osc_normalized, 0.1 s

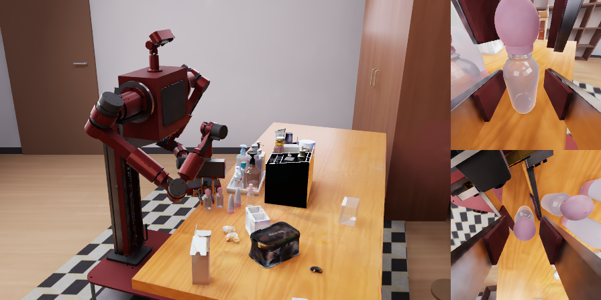R 288 -104 90, 1 0 -100, 98 21 1, 38. L 287 -106 39, 54 -80 -26, -83 -56 0, 46. Camera 944 -1679 903, -32 88 -34, 94 34 0

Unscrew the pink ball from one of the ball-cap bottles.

[0.000, 0.000, 0.000, 0.000, 0.000, 0.000, 0.17, 0.004, -0.002, 0.006, 0.004, -0.007, -0.002, 0.97]
